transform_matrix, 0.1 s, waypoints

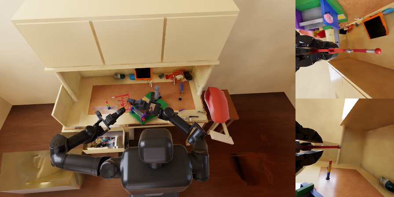R 518 165 201, 37 93 0, 16 -6 -98, 19. L 452 203 186, 59 -80 15, -17 6 98, 7. Camera -165 36 1249, 55 -2 -83, -5 -100 -1
right matrix: 0.913 0.165 0.374 0.518 -0.369 -0.063 0.927 0.165 0.177 -0.984 0.003 0.201; gripper: 0.019
left matrix: 0.793 -0.165 0.587 0.452 0.602 0.058 -0.796 0.203 0.098 0.985 0.145 0.186; gripper: 0.007

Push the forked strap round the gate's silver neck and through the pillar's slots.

right matrix: 0.913 0.160 0.375 0.511 -0.369 -0.065 0.927 0.138 0.173 -0.985 0.000 0.201; gripper: 0.020
left matrix: 0.794 -0.158 0.587 0.452 0.601 0.058 -0.797 0.203 0.092 0.986 0.141 0.186; gripper: 0.000
